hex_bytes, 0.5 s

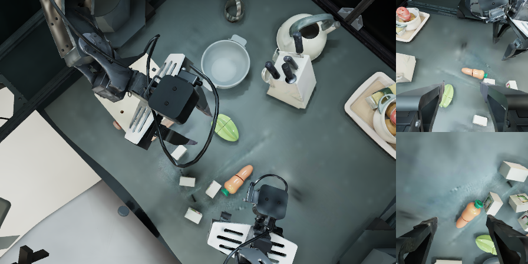R 91 600 -110, 3 96 27, -96 -5 28, 63. L 0 480 71, 68 64 -36, -46 0 -89, 50. Camera 713, 0 99 13, 100 0 0

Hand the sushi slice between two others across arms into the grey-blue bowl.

A23A178038C79FF97E00081E8228467F682E80C366
